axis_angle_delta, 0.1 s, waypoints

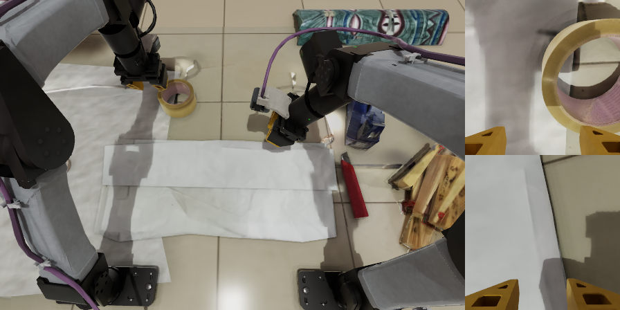R 331 -96 93, 4 49 -87, 98 -21 -7, 27. L 461 210 97, 12 0 -99, -1 -100 0, 43. Camera 72 -13 546, 40 1 -92, 2 -100 -1

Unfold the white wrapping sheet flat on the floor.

right position: 1.6 4.7 -2.6; rotation: 0.36 -0.41 0.83 8.9; gripper: 2.4
left position: 1.4 -0.6 -0.9; rotation: 0.08 -0.64 0.77 1.2; gripper: 4.3
